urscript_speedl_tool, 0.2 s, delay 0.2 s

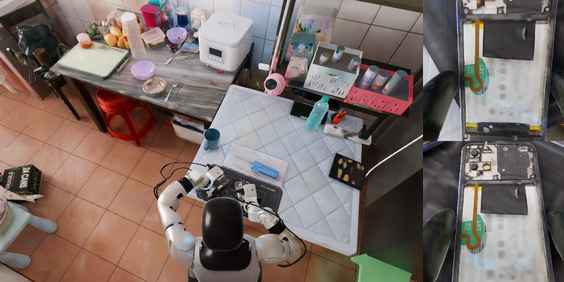R 132 1120 435, -9 71 70, 99 1 12, 74. L -24 1113 485, 26 95 20, 66 -2 -75, 74. Camera 1158, -2 83 55, 100 2 0

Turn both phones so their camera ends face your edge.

speedl(in_tool([-0.015, 0.055, -0.015, 0.51, -0.01, -0.45]), a=5) # right
rq_move(70) # right
speedl(in_tool([-0.036, 0.000, -0.012, -0.22, 0.02, 0.55]), a=5) # left
rq_move(71) # left
